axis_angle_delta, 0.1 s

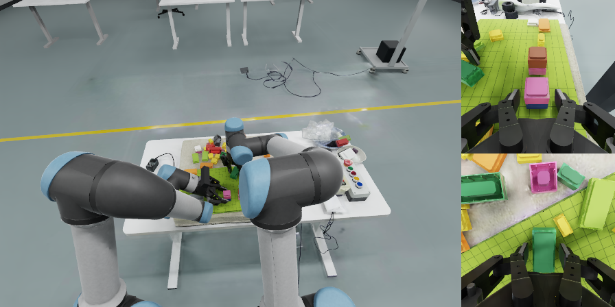R 609 -32 80, -1 0 -100, -45 -89 0, 44. L 473 29 85, 2 -77 -64, -100 -3 1, 50. Camera -100 12 946, 69 -2 -72, -6 -100 -3

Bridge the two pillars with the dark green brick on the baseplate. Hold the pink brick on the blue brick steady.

right position: 0.1 -0.1 -0.1; rotation: 0.10 -0.61 0.79 0.2; gripper: 4.0
left position: 0.1 -0.1 0.0; rotation: 0.46 -0.74 0.50 0.2; gripper: 4.6
